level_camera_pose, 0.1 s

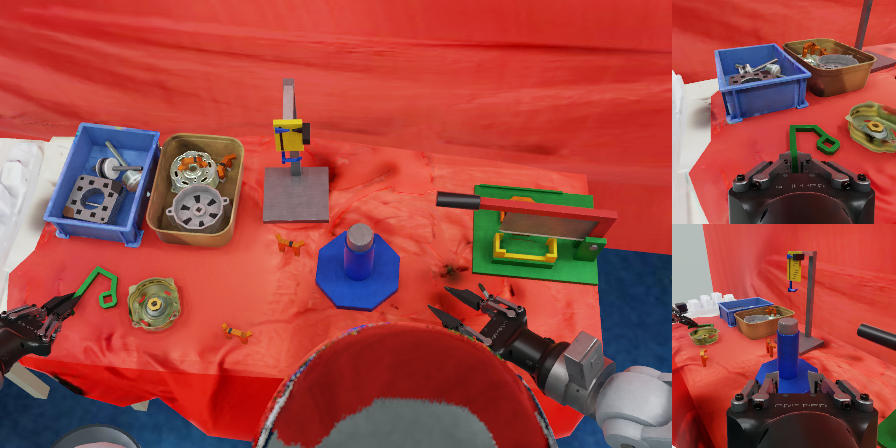R 150 981 391, -70 33 63, 67 0 75, 35. L -413 1094 441, 41 50 76, 88 0 -48, 9. Camera 1107, 0 89 46, 100 0 0
R537745348430533563567500575035 L397774360541550576588500452009

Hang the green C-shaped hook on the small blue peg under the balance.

R537745348430533563567500575034 L397766360542550576588500452000
